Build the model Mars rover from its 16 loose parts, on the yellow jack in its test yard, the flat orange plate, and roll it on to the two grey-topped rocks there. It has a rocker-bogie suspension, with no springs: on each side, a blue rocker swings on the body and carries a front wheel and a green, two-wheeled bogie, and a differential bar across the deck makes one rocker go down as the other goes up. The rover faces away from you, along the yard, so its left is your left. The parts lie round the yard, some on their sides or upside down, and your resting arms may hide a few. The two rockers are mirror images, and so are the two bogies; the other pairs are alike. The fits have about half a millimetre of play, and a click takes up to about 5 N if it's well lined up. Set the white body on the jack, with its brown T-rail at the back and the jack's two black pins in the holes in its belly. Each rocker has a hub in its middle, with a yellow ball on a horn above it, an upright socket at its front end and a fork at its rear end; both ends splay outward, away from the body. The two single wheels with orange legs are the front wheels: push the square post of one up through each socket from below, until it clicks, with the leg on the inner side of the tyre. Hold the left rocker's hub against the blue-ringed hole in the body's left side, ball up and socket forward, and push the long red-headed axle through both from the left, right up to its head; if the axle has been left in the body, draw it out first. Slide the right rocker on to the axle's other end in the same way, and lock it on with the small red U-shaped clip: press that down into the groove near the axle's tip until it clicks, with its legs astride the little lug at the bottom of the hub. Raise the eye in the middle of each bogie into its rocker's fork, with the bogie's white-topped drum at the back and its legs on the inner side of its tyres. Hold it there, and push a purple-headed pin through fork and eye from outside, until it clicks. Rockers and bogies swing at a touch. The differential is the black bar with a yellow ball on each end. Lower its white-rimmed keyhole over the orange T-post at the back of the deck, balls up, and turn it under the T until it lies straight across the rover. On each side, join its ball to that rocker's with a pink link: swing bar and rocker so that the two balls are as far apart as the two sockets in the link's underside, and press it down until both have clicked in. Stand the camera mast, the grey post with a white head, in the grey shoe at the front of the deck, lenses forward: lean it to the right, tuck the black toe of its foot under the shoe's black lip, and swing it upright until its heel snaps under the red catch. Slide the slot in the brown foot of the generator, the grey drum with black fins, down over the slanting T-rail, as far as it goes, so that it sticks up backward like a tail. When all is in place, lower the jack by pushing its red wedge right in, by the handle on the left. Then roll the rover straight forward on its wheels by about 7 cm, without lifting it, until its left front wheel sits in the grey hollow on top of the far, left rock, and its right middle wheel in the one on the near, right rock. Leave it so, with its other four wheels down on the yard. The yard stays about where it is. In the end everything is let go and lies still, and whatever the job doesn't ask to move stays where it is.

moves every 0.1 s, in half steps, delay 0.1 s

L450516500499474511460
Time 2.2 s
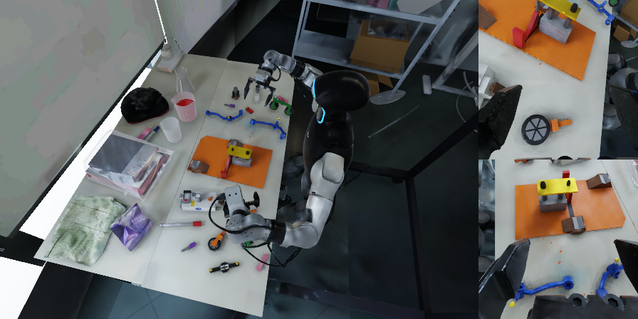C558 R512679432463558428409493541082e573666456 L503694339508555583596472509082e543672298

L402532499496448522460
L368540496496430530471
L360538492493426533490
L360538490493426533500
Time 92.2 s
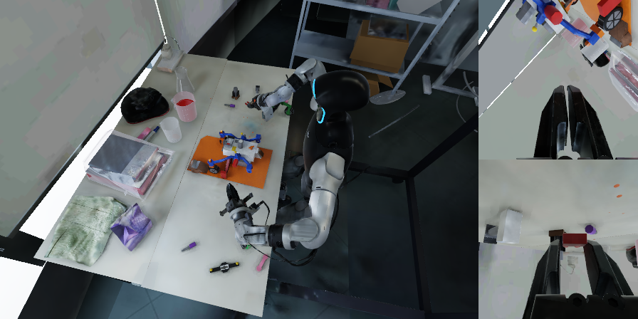C558 R508713463451571551428500431020e569657456 L489688345469507595434570473000e544659295

hold
R497488468474516491490
R493474433449530481490
R489468403429538477490
R495472395423540472490
R496468397423542472490
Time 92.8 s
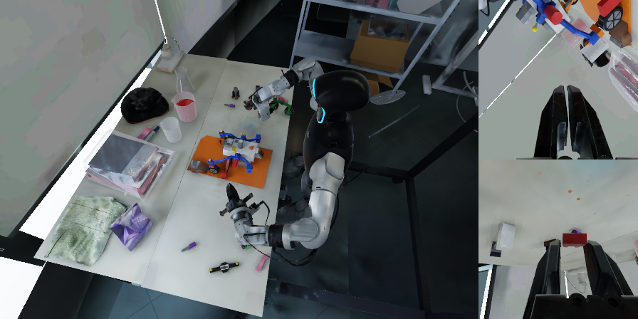C558 R506708452466587535417490445019e564656455 L489688345469507595434570473000e544659295

R492462400426544473490
R490460401426544473490
R490458401426544473490e454492484
R489456403426544473490e460486484
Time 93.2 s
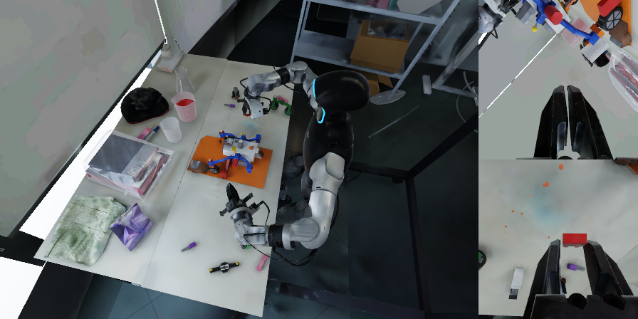C558 R504701435486599499404486474019e555658453 L489688345469507595434570473000e544659295

R492460400425546471490
R492464398425544469490
R488454399426544473490
R482446399427544477490
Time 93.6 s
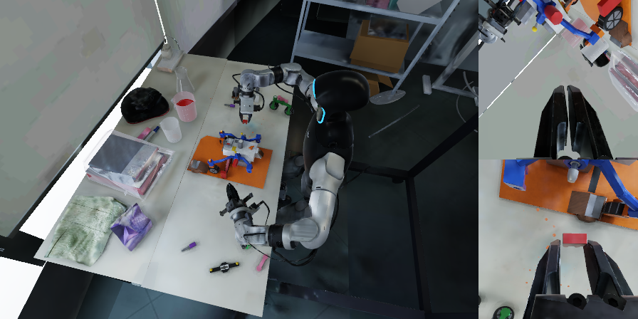C558 R502695418497591459400499506019e549657450 L489688345469507595434570473000e544659295

R482444399427544477490e482506488
R488462435451530483490e490500494
R495478468476514490490
R499494490493502498490
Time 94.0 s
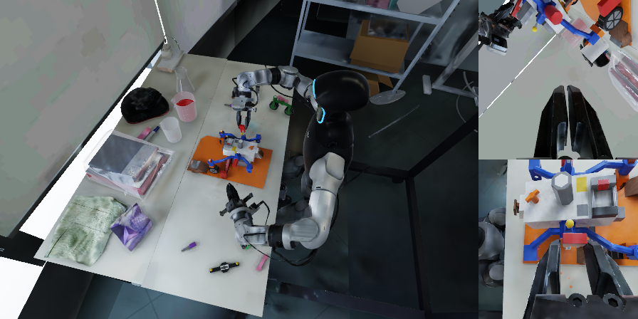C558 R500688405493572431405516526019e546659449 L489688345469507595434570473000e544659295

R498496492
R498496492
R498496494
R498496494
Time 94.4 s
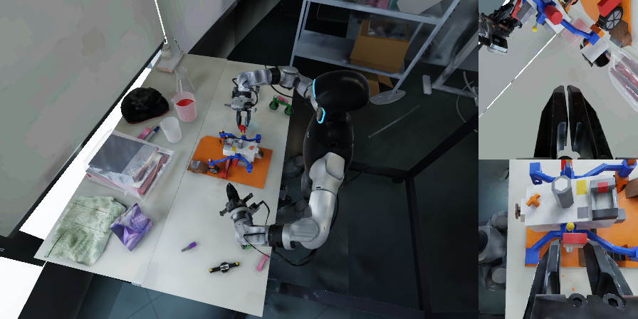C558 R500688405493571430405518527019e546659449 L489688345469507595434570473000e544659295

R499496496
hold
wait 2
R501502502512496499490
R503504503522492498490
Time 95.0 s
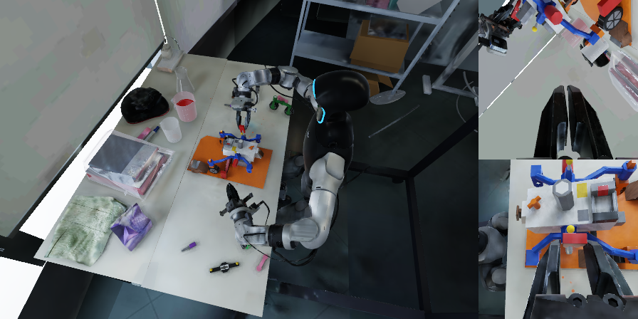C558 R500687404494571430405517526019e546658448 L489688345469507595434570473000e544659295

R506512507524492495490
R507520509517496495490
R505516505510498497490
R503508503e502488501
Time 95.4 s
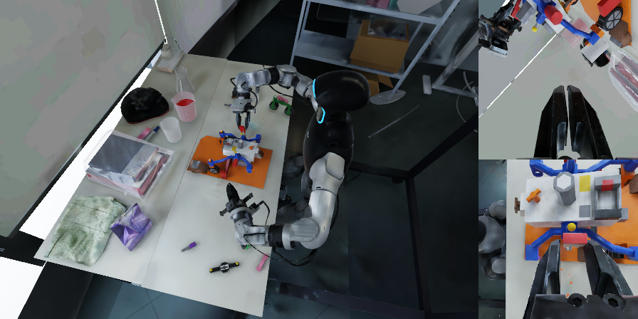C558 R500688404497578437404516524019e544656447 L489688345469507595434570473000e544659295

R501504502e502488501
R502502501
R501504504
R501500504
